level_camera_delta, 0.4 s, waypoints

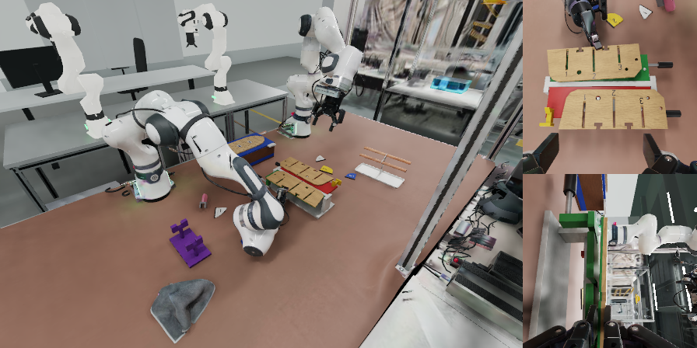R 109 672 829, 41 0 91, 0 -100 0, 9. L 277 463 1025, -33 89 -31, -68 0 73, 85. Camera 775, 0 58 82, 100 0 0

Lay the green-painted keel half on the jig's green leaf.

R479492514500502500491 L500500500
